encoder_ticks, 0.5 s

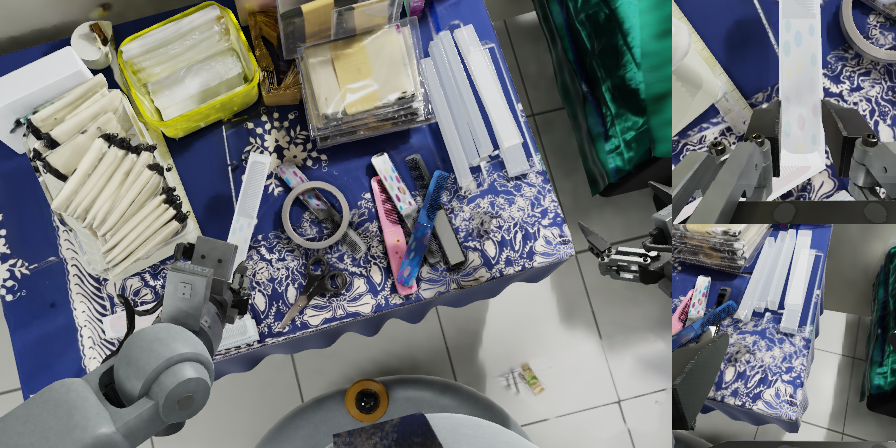R joints -121 70 71 135 26 -30 -33, 290 -333 190, 76 23 -61, 27 -96 -2, 98. L joints 31 -28 46 -127 -80 30 -46, 350 131 61, 47 -25 -85, -45 -89 1, 27. Camera 157 37 1153, 19 -5 -98, -24 -97 0
676,2850,2857,3585,2340,1711,1672,98,2401,1728,2567,600,1133,2390,1529,27

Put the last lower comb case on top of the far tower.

676,2850,2857,3585,2340,1711,1672,98,2321,1940,2628,648,1421,2350,2033,0
